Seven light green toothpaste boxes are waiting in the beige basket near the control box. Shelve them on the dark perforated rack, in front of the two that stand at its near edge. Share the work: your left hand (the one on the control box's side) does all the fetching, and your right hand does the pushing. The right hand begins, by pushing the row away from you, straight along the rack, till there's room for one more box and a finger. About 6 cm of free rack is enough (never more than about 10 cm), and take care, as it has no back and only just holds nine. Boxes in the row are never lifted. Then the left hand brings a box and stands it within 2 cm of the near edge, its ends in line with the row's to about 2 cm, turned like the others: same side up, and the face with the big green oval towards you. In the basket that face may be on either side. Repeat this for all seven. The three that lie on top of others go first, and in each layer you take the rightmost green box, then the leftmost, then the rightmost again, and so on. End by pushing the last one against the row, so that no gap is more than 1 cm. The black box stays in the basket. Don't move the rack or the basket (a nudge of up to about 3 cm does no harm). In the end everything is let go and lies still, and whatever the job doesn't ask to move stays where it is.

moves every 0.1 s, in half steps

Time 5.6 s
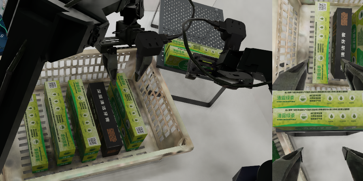C551 R578634372504587550600501491069 L530643369516590459407499463055

L510490492
L510486492
L510484492
L510484492
L510484492
L505484495
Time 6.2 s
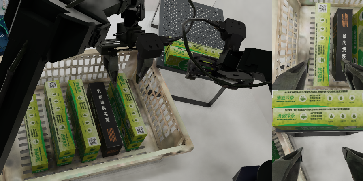C551 R578634372504587550600501491069 L531643368516590458407500464055

L504486499
L502486500
L502488500
L500492500
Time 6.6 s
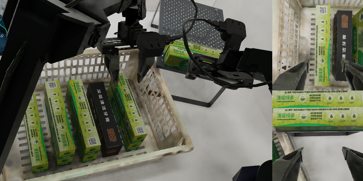C551 R578634372504587550600501490069 L532642368516590459406501465055

L500498500
hold
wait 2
R503510513
R505518526
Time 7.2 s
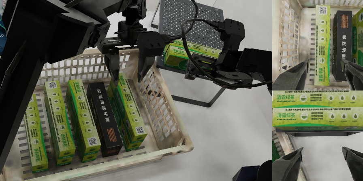C551 R578635373504587550600501491069 L532641368516590459406501465055

R508526549
R513528566500500498500
R508512573 L507528497500502500500
R504498570 L514554493500504500500
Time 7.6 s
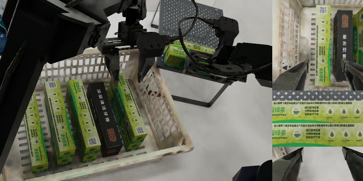C551 R580640382505587548600499491069 L532643368516590460406502466055

R501492567 L510574492
R501490567 L504580493
R502488570 L495570495
R504486570 L493560494
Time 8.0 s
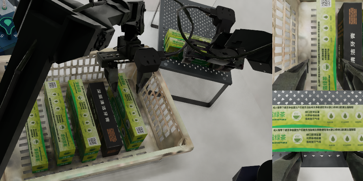C551 R581640390505588548600499492069 L533652367516590460406502467055

R503486566 L493542494498500502491
R504486560 L495530497498498502490
R502486541 L496522497498498502492
R501486527 L496520497
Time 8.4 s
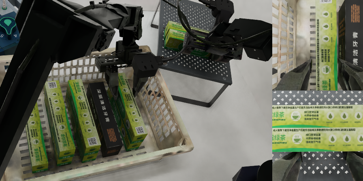C551 R581640398505588548600499491069 L533656367516590460406502467045

R499486516 L495518497498498502460
R499486514 L495514497498498502460
R499486514 L495514497498500502471
R499486514 L496512499498500502475
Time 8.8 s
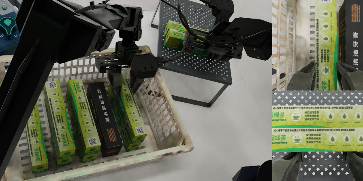C551 R581640399505588548600499491069 L533656367516590460406502467026

R500488510 L496512499498500502476
R501492506 L496514499498500502476
R504484489 L496492501
R510476473504500501500 L500470502
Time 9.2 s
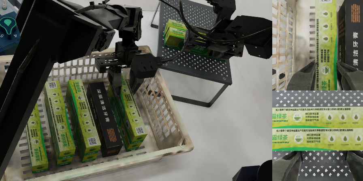C551 R581637400504587550600501491069 L533656366516590459405501467026

R520460443506500501500 L499438504
R525456415504500499500 L503410507
R527450397505500497500 L504382509
R529450389505498497500 L504370511505498497490
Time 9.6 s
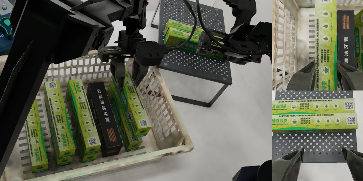C551 R586627387504584555600502491069 L532645366514589457405499468026

R527456397505498497500 L504394509505498497490
R527466409 L504422509505498497490
R523474419501500496500 L505440507505498497490
R521478429 L504454509507498497490
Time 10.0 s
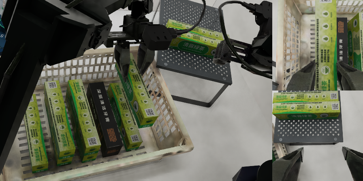C551 R590618373504581558600502491069 L533635366514589456405499468026

R519486438501498496500 L502464509507498497490
R517492448 L505472507507498497490
R515498456 L503474507
R511500466 L503476507
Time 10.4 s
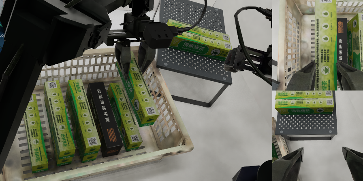C551 R592613366503580560600503491069 L533634366514589457405499467026

R507508475497500495500 L503476507
R506510479 L503480507
R506510481497500493500 L501488504
R506508481497500493500 L502494502
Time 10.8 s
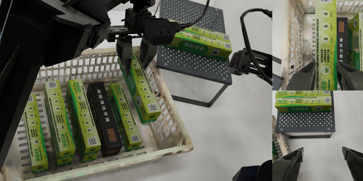C551 R593611363503580561600503491069 L533631367515590459406501467026

R506508481497500495500
R506508481
R508510481497500493500
R505514487497498493500
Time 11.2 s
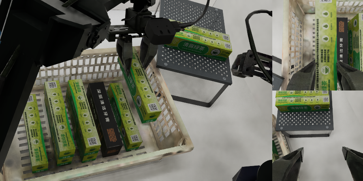C551 R594610361503579561600503491069 L533631367515590459406501467026

R502516492497498493500
R503516495497500495500
R503516495495500495500
R503518496495500493500
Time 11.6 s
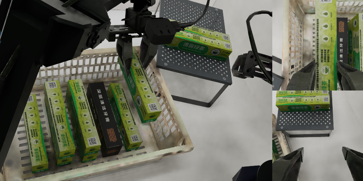C551 R594610360503579561600503491069 L533631367515590459406501467026

R501518496495498493500
R501514496497498495500
R500508498
R500504500
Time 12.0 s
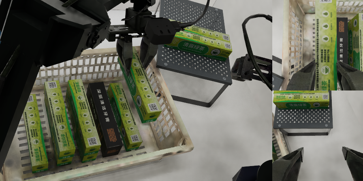C551 R594611360504580560600501491069 L533631367515590459406501467026

hold
hold
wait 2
L504494503498494500490
L511482506500488500490
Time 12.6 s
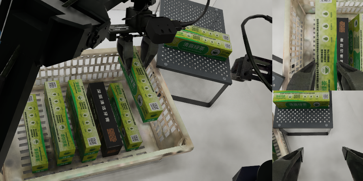C551 R594611360504580560600501492069 L534630367516590460406501465026

L520470514500476500490
L527462518498468500490
L532460523498462500490
L536462524500460500490
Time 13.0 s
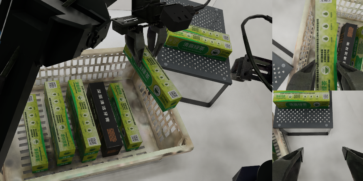C551 R594611360504580560600501492069 L537624370523590463414500449026

L538470526500458498490
L541476527500458498490
L545484528500460498490
L547492528500460498490
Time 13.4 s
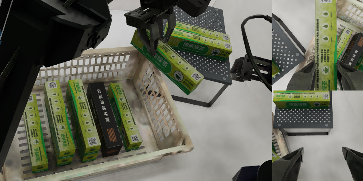C551 R594611360504580560600501492069 L543618375532590471431501427026

L547502528498460500490
L549510528498458500490
L549516530498458500490
L551520531498460500490
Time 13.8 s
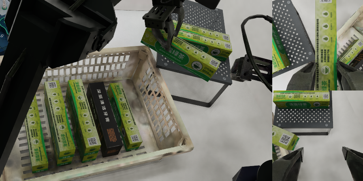C551 R594611360504580560600501492069 L551617381539590482456501410026

L553522531498460500490
L553522531498460500490
L561534533500460500490
L566542536500460500490
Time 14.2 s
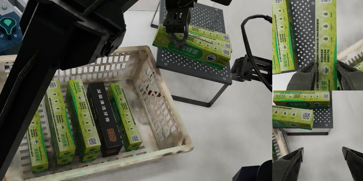C551 R594611360504580560600501492069 L559618385542590491478500402026

L565552530500470500490
L557554522500482500490
L544550515502490500490
L534542513502494500490
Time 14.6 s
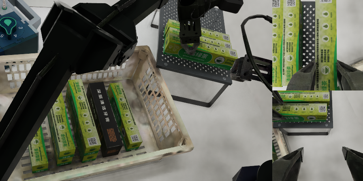C551 R594611360504580560600501492069 L569626389543590497493500400026

L521538508
L511538504
L507532504
L504534501
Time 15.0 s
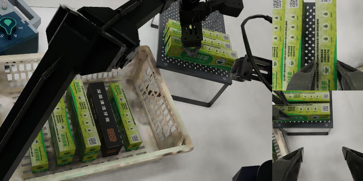C551 R594611360504580560600501492069 L570628391544590499494502400026

L502538498
L503536496
L503536496
L501536496
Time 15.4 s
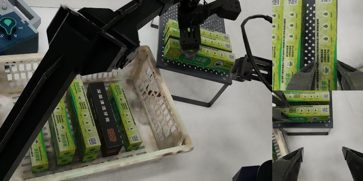C551 R594611360504580560600501492069 L570631391544590499494502400026

L503534496
L503530496
L503526496
L501524496
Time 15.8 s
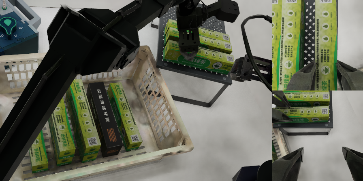C551 R594611360504580560600501492069 L570632391544590499494502400026

L503522496
L503522496
L503522496
L501516496
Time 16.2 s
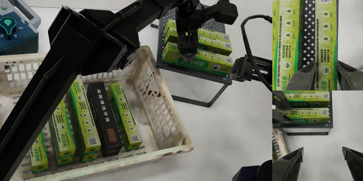C551 R594611360504580560600501492069 L570634391543590499494501400026

L501508496
L500504498
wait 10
L500502498500500500524
L500502498500500500524
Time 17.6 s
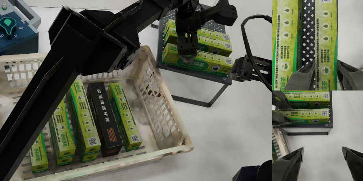C551 R594611360504580560600501492069 L571635390543590498494501400037

L500502498500500500520
L499496506
L497496505
L497496505
L497498505
L497470505
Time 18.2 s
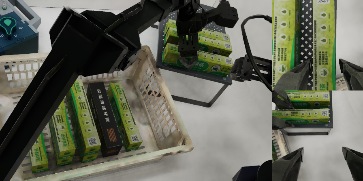C551 R594611360504580560600501492069 L571636389543590498493501400049

L497442504500500500505
L490418508500500500507
L481406512500498498505
L471428504502484498500
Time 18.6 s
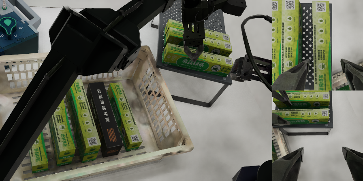C551 R594611360504580560600501492069 L570626389542591496493499400055

L460452494502470498500
L457464481504462499500
L456470475504458499500
L453476472504456499496
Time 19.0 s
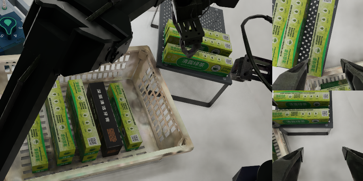C551 R594611360504580560600501492069 L563622386542591506516499401055

L451480468504456499500
L448486465504458499500
L449490461504458501500
L448500457502458500500
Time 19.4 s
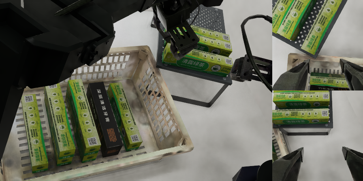C551 R594611360504580560600501492069 L553621380538591518543500410052

L444506454502460500500
L442510454502460500500
L440512453502460500500
L440514453502460502500
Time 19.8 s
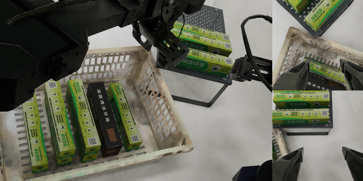C551 R594611360504580560600501492069 L543623372532591527566499425052

L440516453502460502500
L440518453502460502500
L438518453502460502500
L438520453502460502500
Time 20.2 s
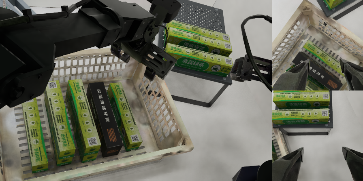C551 R594611360504580560600501492069 L532625363523591534584499445052

L438520453502460502500
R494516509498500500500 L438522453501462504500
R486528518496500499500 L438524453501462504500
R478544528494500499500 L438524453501462504500
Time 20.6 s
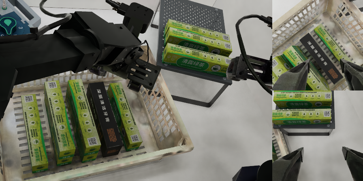C551 R592614362504581559600501492069 L521628355513591539595499470052

R473552531494502501500 L438524455499462504500
R473556533494502501500 L438526455499462504500
R473556533492500500500 L436528454499462506500
R473556533492500500500 L438530453497462505500
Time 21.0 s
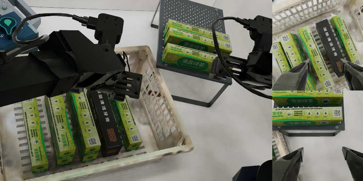C551 R587624367505583555600500492069 L511631347503591541600498496052

R472552535494500501500 L440530455497462505500
R481530525 L461522472499476506500
R481524525499500504500 L466524477498478508500
R478522526499502504500 L466526477497478505500
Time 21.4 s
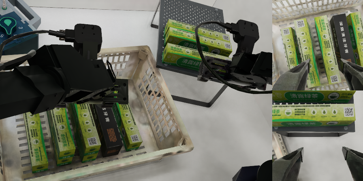C551 R585632371505585552600499492069 L505634342496591541599498515052

R476520528 L466526475497478505500
R484508519 L475520483497486505500
R487506516501500504500 L480518486496490507500
R487504516 L484518489497490505500
